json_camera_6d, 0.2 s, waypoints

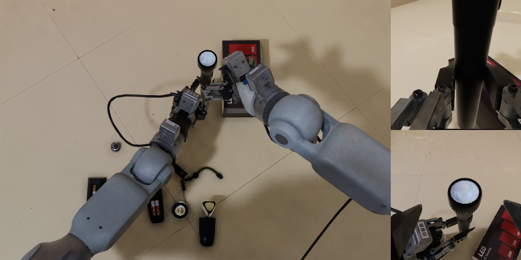R 42 -144 1167, -48 -43 76, 80 -58 17, 91. L 32 -132 1340, 45 -75 49, 88 45 -13, 28. Camera 1460, 0 -27 -96
{"right": {"position": [0.042, -0.144, 1.167], "rotation": [-0.369, -0.690, -0.623, 0.798, -0.579, 0.168], "gripper": 0.091}, "left": {"position": [0.032, -0.132, 1.340], "rotation": [0.124, -0.487, -0.865, 0.884, 0.449, -0.126], "gripper": 0.028}}

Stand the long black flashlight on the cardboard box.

{"right": {"position": [0.040, -0.151, 1.178], "rotation": [-0.370, -0.689, -0.623, 0.798, -0.579, 0.166], "gripper": 0.090}, "left": {"position": [0.032, -0.132, 1.340], "rotation": [0.124, -0.487, -0.864, 0.884, 0.450, -0.126], "gripper": 0.000}}
